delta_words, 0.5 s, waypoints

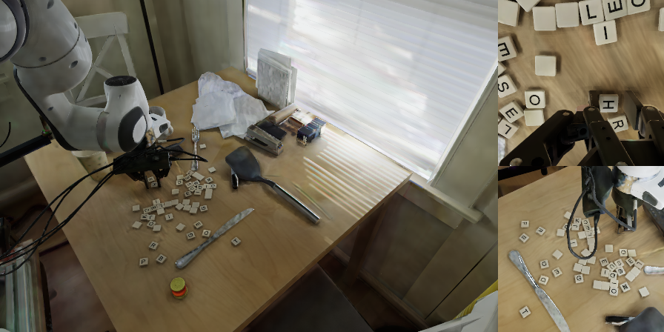R -293 717 657, 0 100 0, -98 0 -18, 31. Camera 732, -1 70 71, 100 1 0

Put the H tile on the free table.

R away 1 tipaway 0 close 31
